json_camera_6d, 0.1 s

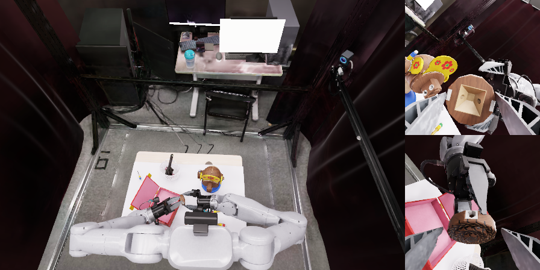R -97 354 1224, -96 -1 29, -10 -92 -38, 72. L -120 358 1227, 89 -40 20, 26 10 -96, 60. Camera 1518, -1 -54 -84
{"right": {"position": [-0.097, 0.354, 1.224], "rotation": [-0.272, 0.391, -0.879, -0.101, -0.920, -0.378], "gripper": 0.072}, "left": {"position": [-0.120, 0.358, 1.227], "rotation": [-0.369, -0.910, -0.188, 0.256, 0.095, -0.962], "gripper": 0.060}}

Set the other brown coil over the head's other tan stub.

{"right": {"position": [-0.101, 0.354, 1.225], "rotation": [-0.272, 0.395, -0.878, -0.106, -0.919, -0.380], "gripper": 0.068}, "left": {"position": [-0.120, 0.359, 1.227], "rotation": [-0.368, -0.910, -0.188, 0.256, 0.095, -0.962], "gripper": 0.019}}
